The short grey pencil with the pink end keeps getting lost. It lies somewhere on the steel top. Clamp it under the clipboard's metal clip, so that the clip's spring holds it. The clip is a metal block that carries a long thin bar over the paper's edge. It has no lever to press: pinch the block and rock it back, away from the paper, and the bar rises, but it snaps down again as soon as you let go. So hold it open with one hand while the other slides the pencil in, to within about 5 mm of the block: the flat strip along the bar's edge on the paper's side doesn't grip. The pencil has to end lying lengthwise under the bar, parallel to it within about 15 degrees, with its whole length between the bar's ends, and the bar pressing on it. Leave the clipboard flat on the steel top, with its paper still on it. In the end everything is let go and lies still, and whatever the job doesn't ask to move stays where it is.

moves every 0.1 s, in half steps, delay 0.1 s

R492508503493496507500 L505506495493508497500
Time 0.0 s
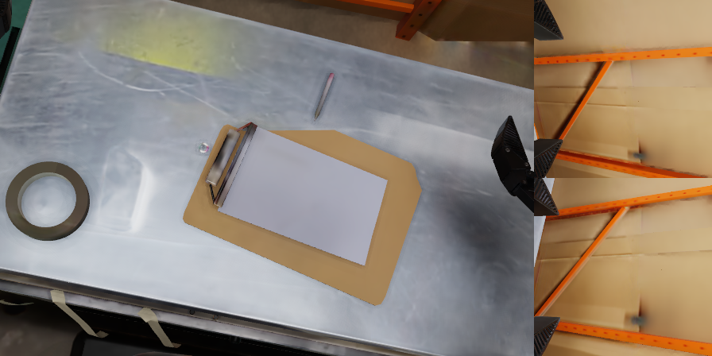C573 R609660316494530595600500506103e581684199 L446656350542525587590499456104e436686233

R485518506488490512500 L510512488487514494500
R480524513482486517500 L508514487481520493500
R480534515477484520500 L512518482477526493500
R479534519477484520494 L506518483477526495492
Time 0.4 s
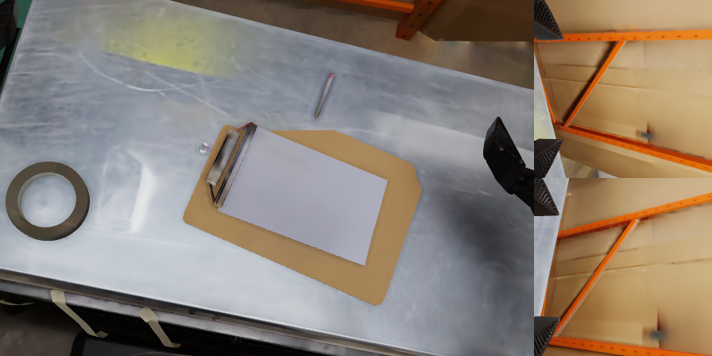C573 R606665317483539591598512513103e586682203 L450660346555532577583488446104e431684236

R479538519474484518494 L506520483475526497492
R482532515480486513492e549472529 L508524483474524500486
R488522512485490508495 L509524480474524502489
R491526509483492507494 L515526476472526504485
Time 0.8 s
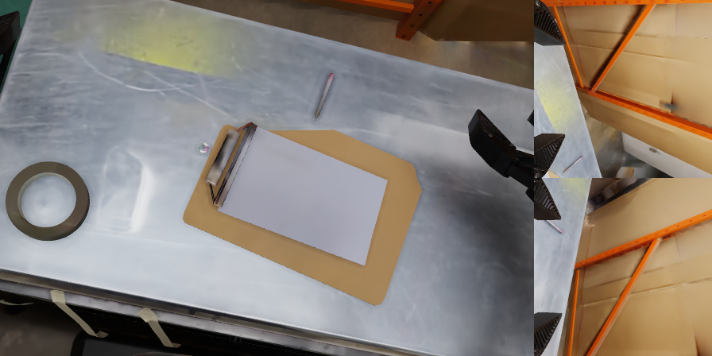C573 R601673320468551580594526520095e598676210 L453665341571544555569472433091e416676243

R484528512481490507500 L517530475471524508489
R482538515475490506491 L514522482479518509490
R480548517466490505492 L510514488487512506494
R475552520462492501487e573420544 L514518486485510508491
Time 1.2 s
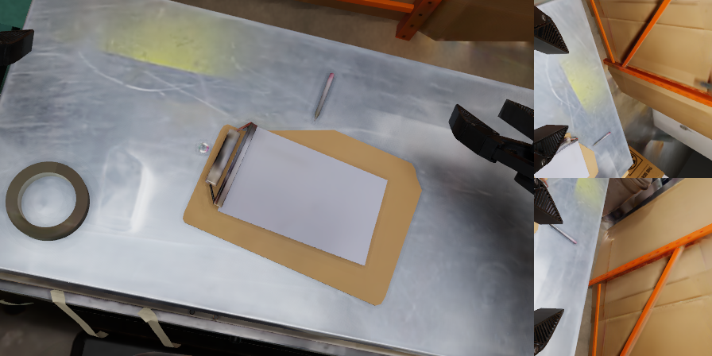C573 R595681323459562567590536523087e609667215 L457670337576554537560464429078e405668248

R471550520464492499491 L518522481481510511493e423426511
R465546521465496495487 L513522480480508515489e422410519
R454540521465498493491 L519526475476508518492e434406530
R452534521466500489488e500444583 L523528475475508520488e449406542
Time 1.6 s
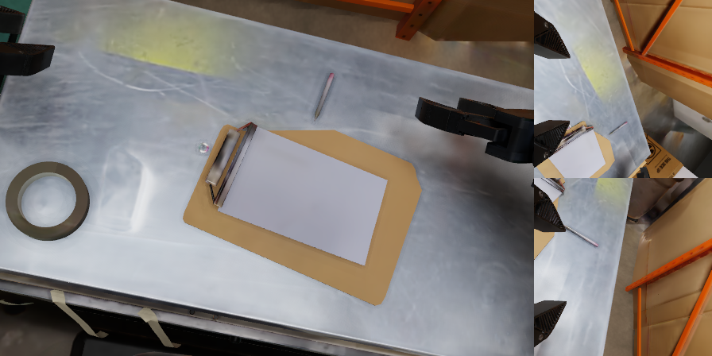C573 R586691326458578547591539516073e616654227 L463675332574563523557458430068e396656252

R452530521468504486491 L525528476475506522491e469412549
R449526521469510484488 L525526480479504523487
R440522521469510484492 L532522481481502521491
R442522516471514484489e478456560 L536520481481500521488e514452557
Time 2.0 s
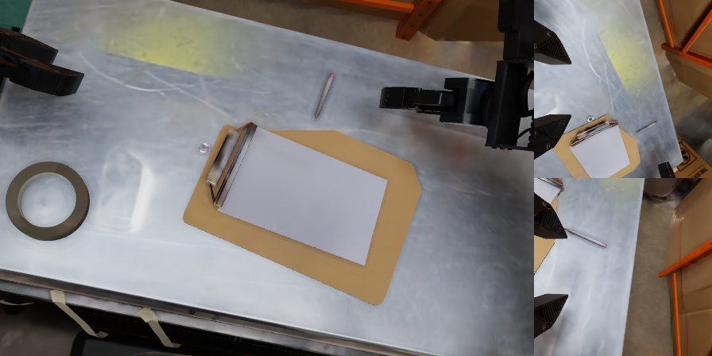C573 R577696329467589532594533504061e613647241 L469681326566575510561455435056e392644260

R446520516473516482493e477460554 L534520483481498521492e516452554
R455520510475516477492 L536522483479494523488
R449514511477518479495 L540524482479492523491
R465508507486510490500 L523514491488496514494
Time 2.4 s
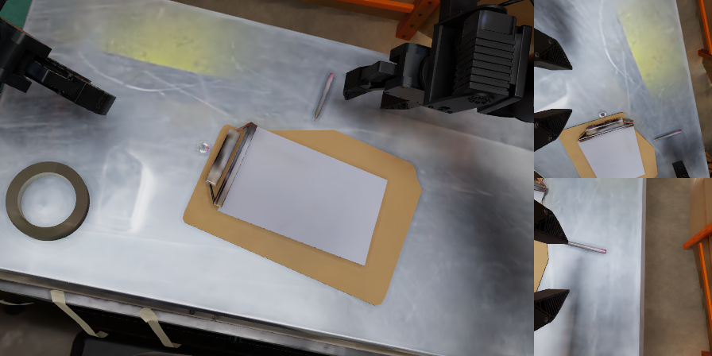C573 R565701332485598515597517483051e607641252 L478688320552586497571455446042e396635271

R473506506489510493500e485474524 L523512491490496514500e514470526
R479508507488516490500e486468526 L527514488486492516500e516470528
R479506507490512487500 L522514487488494516500
R480504505493506491500 L517508493493496509500
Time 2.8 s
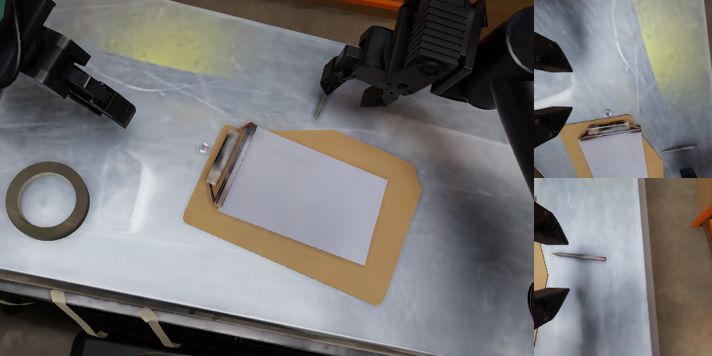C573 R560702333492599508596510474050e602638258 L483691317543590491577458453040e399630276

R482504505493508495500 L515508492493496509500
R484504504493510495500e490474518 L513508492491494509500
R486504504493508495500e492466517 L515508492493494507500
R497502507495506491500 L511508494495496507500
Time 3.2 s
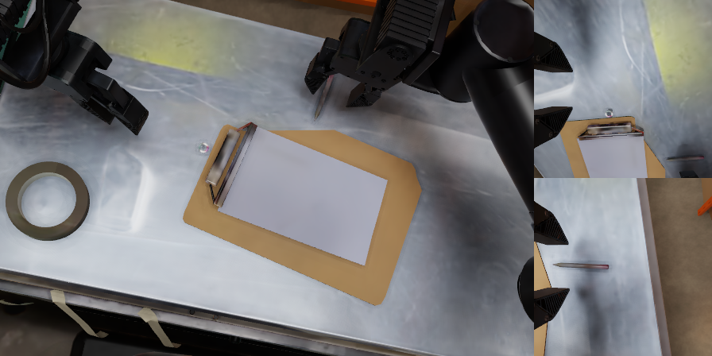C573 R557703334495600504595506468050e599636261 L485692316539591488581460458040e402630279

R493502505495506495500 L511508492495496507500
R486504502495506497500 L513506494493496507500
R490504503497508494500e492474513 L511506492495496505500
R492502503e497474510 L508504497
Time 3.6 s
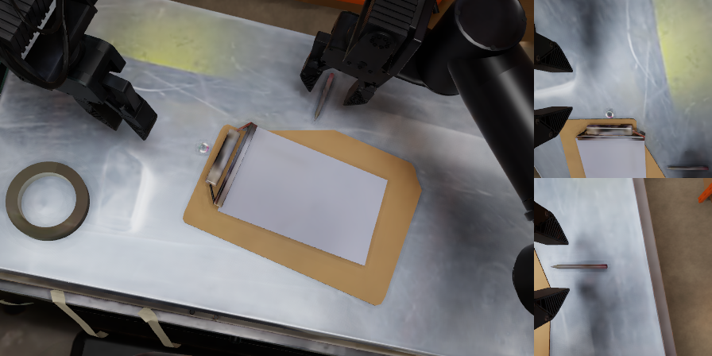C573 R554705334498600500593501462050e596633264 L488694315535593486585462463040e404629280

R505496503
hold
hold
hold
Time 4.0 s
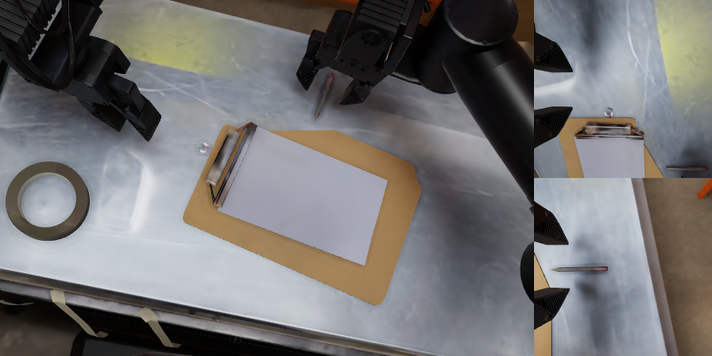C573 R555704335500600500593500463050e596630265 L488694314535593486585462463040e404630281

R507524507498498500474
R514550514498498500474
R511552508500498500477
R502540500500500500489
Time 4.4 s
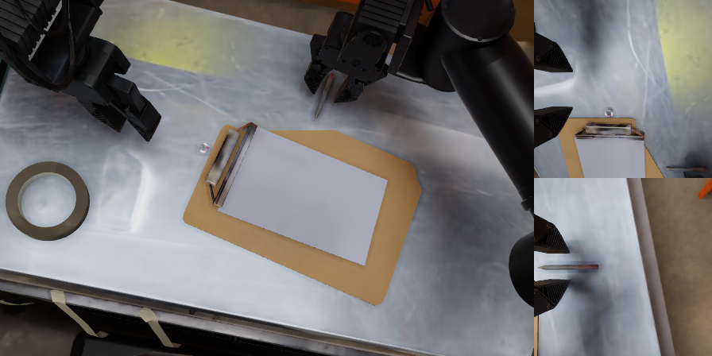C573 R557710337500600500593500463027e593631266 L488694314535593486585462463040e404630281

R498526498498500500495e493496505
R498520498e493490505
R504510501
R500508502
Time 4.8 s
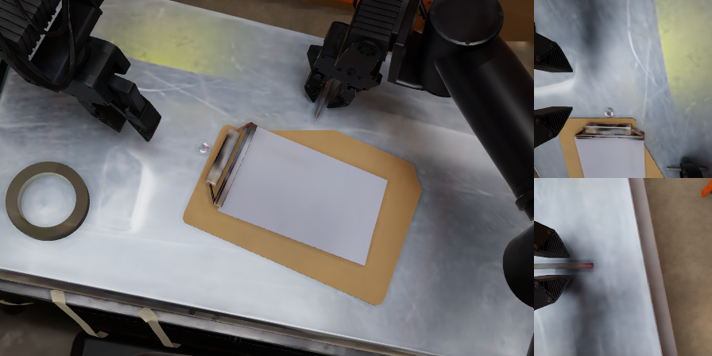C573 R557715337500600499593500464020e592631266 L488694314535593486585462463040e404630281

R500506500
R500506498
R500506498500498500480
R500506498500498500480
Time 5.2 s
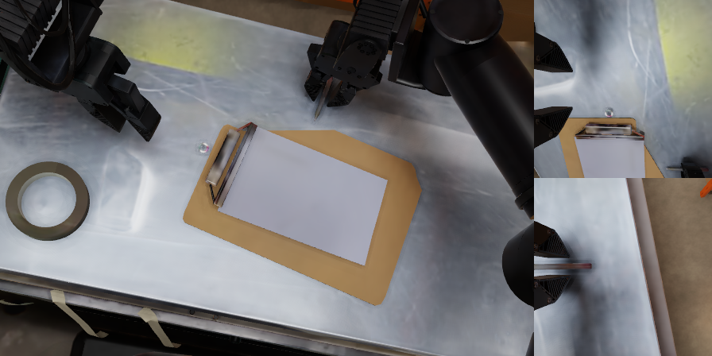C573 R557715337500600500593500464013e591631267 L488694314535593486585462463040e404630281

R499508496500500500487
R499508496500500500495
R499506496500500500495
R499508496500500500495
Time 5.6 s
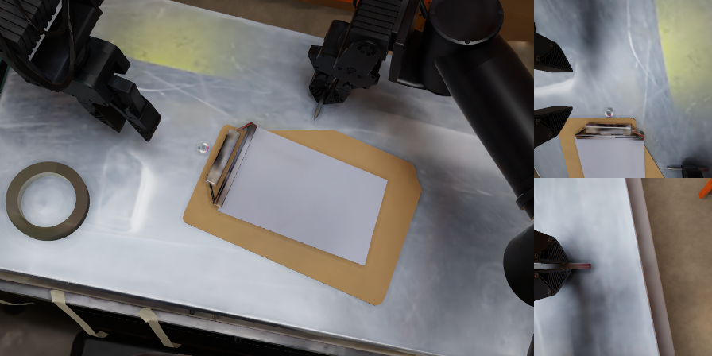C573 R557715337500600500593501463005e592631267 L488694314535593486585462463040e404630281

R499496496
R499484496
R500456498
R501434504e514464502
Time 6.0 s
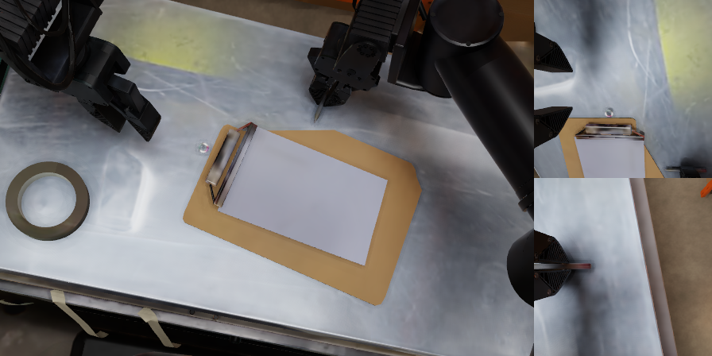C573 R557713336500600499593500464005e593630266 L488694314535593486585462463040e404630281

R501452506e508472503
R507482505
hold
hold
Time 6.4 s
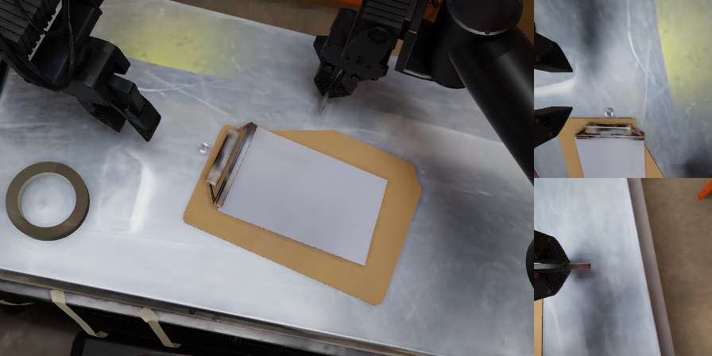C573 R557706337499600500593501464005e596627265 L488694314535593486585462463040e404630281

hold
R484490484
R469484468
R451484454
R449486451
R455490456
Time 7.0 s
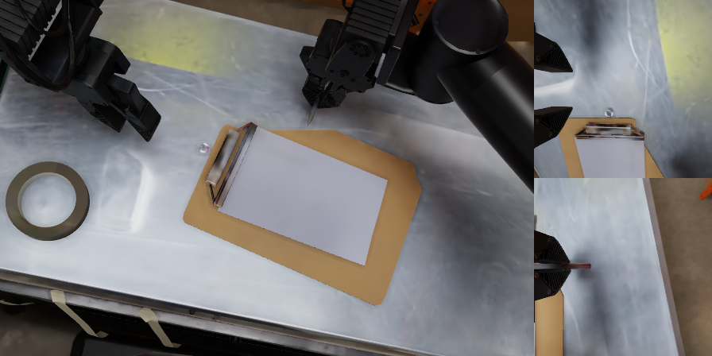C573 R550704330500600500593500463005e599627264 L488694314535593486585462463040e404630281

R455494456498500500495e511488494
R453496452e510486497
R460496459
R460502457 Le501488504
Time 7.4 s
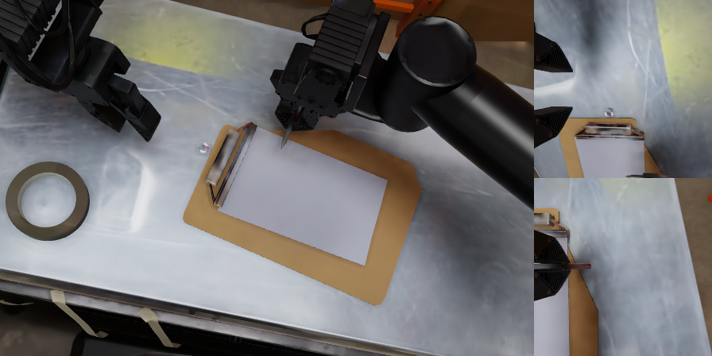C573 R541702321500600499593500462005e601626262 L488694314535593486585462463040e404629281

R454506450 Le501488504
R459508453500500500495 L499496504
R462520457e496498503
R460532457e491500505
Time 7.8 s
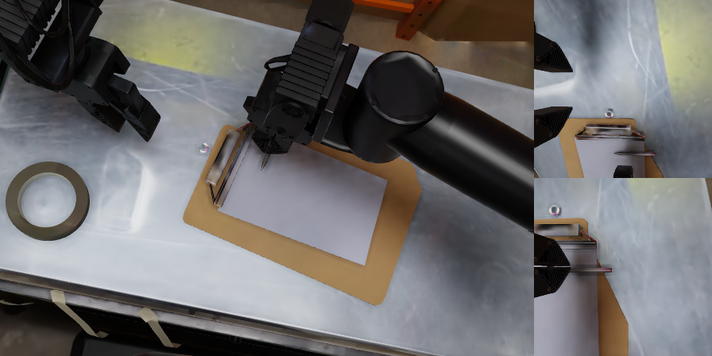C573 R533704312500600500592500462000e601628262 L488694314535593486585462463040e404628281

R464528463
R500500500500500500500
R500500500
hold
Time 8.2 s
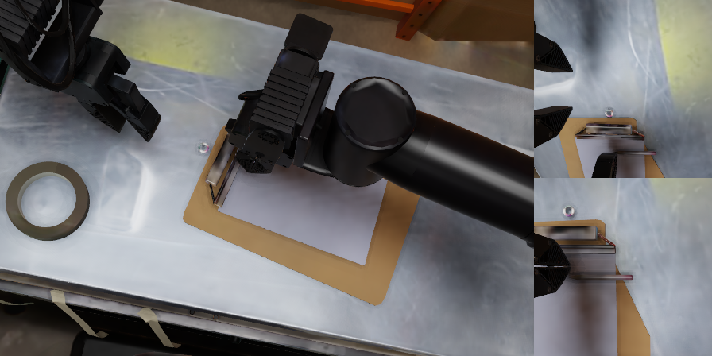C573 R529708308501600499592499461000e600628262 L488694314535593485585462463040e404628281

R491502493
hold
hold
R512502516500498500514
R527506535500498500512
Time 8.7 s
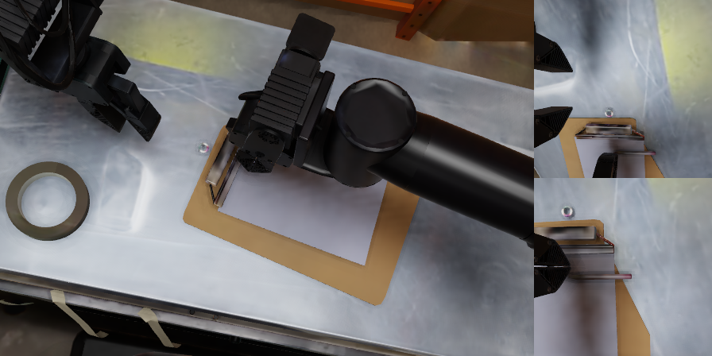C573 R529708308500600499593499462001e601628262 L488694314535593485585462463040e404628281

R537506545502500500521
R534506542502500500515
R524504527500500500510
R512510512
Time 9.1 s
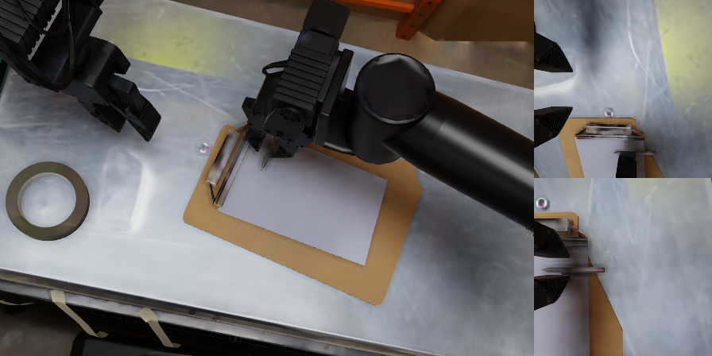C573 R536709316501600500593499462022e600628262 L488694314535593485585462463040e404628281

R501518504
R498520500
R498518498
R500512498e498494502
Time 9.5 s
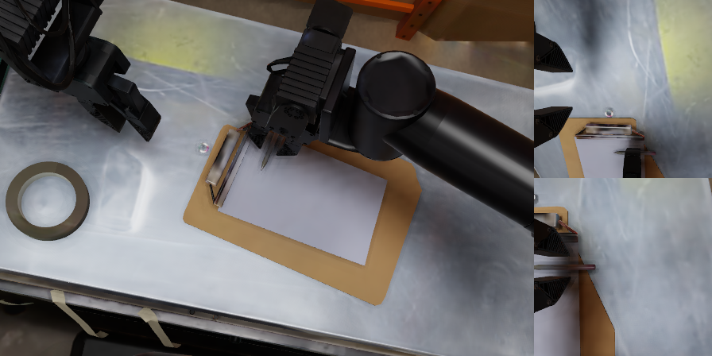C573 R536713316500600500593500462023e600628263 L488694314535593485585462463040e404628281

R500508500e500492502
R500502502500500500492
R498500502500500500492
R498500500500500500478
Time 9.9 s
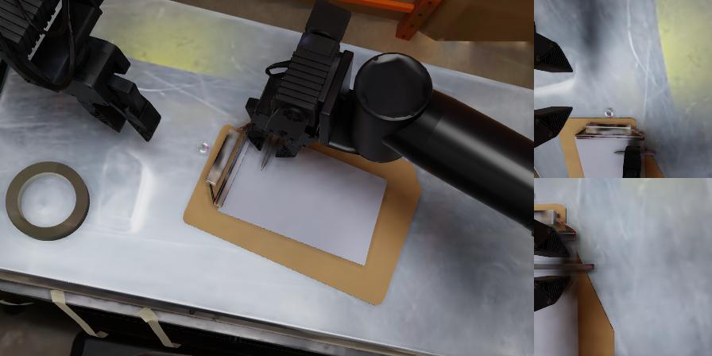C573 R536714316500600500593499462020e600628263 L488694314535593485585462463040e404628281

R498500500500500500482
R500500500500500500490
R498500498500500502495
R498500498500500502495
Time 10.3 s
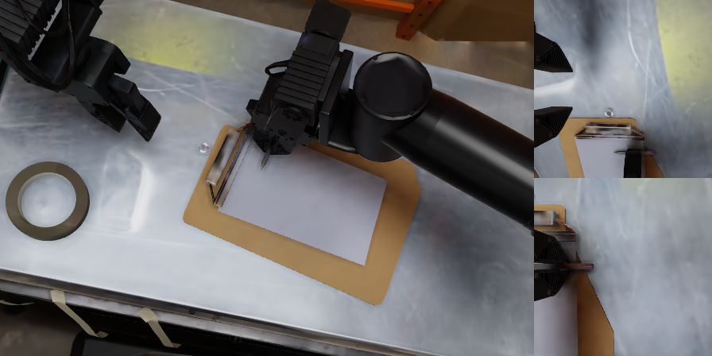C573 R536714316500600500593500462006e600627263 L488694314535593485585462463040e404628281

R500500500500500500495
R502492500
R502484500
R500476502
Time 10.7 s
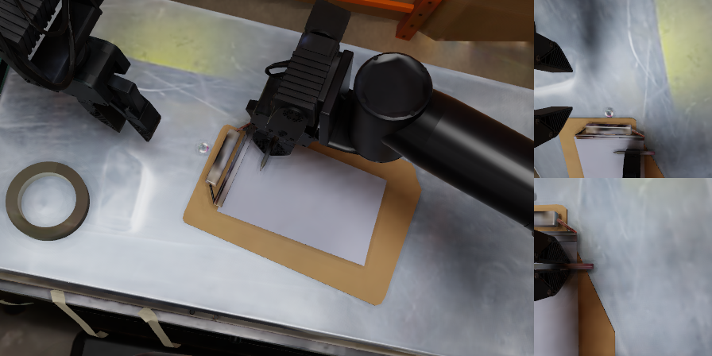C573 R536713316500600499593499463006e600627263 L488694314535593485585462463040e404628281

R501472504
R501480504
R501490504
R502496502
